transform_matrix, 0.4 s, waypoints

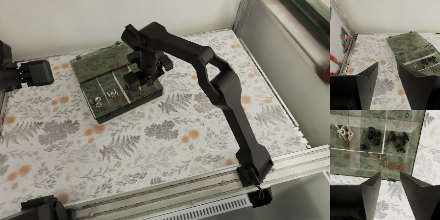R 405 -47 92, 13 7 -99, 39 -92 -1, 34. L 352 300 282, 74 -1 -67, -2 -100 -1, 35. Camera -119 7 716, 52 -12 -84, -23 -97 0
right matrix: 0.910 0.393 0.133 0.405 0.387 -0.920 0.066 -0.047 0.148 -0.008 -0.989 0.092; gripper: 0.034
left matrix: 0.668 -0.022 0.744 0.352 -0.023 -1.000 -0.009 0.300 0.744 -0.011 -0.669 0.282; gripper: 0.035

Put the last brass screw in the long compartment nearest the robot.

right matrix: 0.889 0.226 0.399 0.421 0.191 -0.973 0.127 -0.163 0.417 -0.037 -0.908 0.193
left matrix: 0.669 -0.022 0.743 0.352 -0.023 -1.000 -0.009 0.300 0.743 -0.012 -0.670 0.282
